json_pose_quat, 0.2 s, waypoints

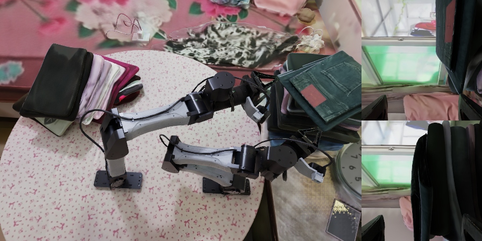R 91 -425 352, 61 -80 2, 0 -2 -100, 70. L 224 -296 418, 35 -94 3, 1 -3 -100, 66. Camera -190 -39 944, 47 2 -88, 5 -100 1
{"right": {"position": [0.091, -0.425, 0.352], "rotation": [0.223, -0.228, 0.662, -0.678], "gripper": 0.070}, "left": {"position": [0.224, -0.296, 0.418], "rotation": [0.128, -0.124, 0.686, -0.706], "gripper": 0.066}}

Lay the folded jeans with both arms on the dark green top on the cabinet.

{"right": {"position": [0.090, -0.426, 0.349], "rotation": [0.222, -0.226, 0.667, -0.675]}, "left": {"position": [0.227, -0.298, 0.413], "rotation": [0.131, -0.129, 0.685, -0.705]}}
